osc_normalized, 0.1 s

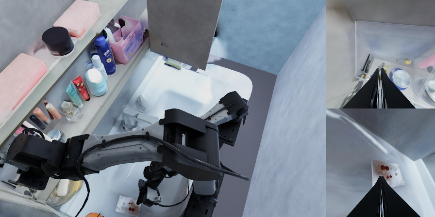R 233 232 19, 25 84 -48, 83 8 56, 2. L 471 336 532, 75 31 -58, 33 -94 -8, 6. Camera 66 333 1133, 21 -46 -86, -91 -41 0

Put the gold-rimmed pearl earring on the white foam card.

[0.001, 0.002, 0.000, 0.000, 0.000, 0.000, 0.97, 0.000, 0.000, 0.000, 0.000, 0.000, 0.000, 0.87]
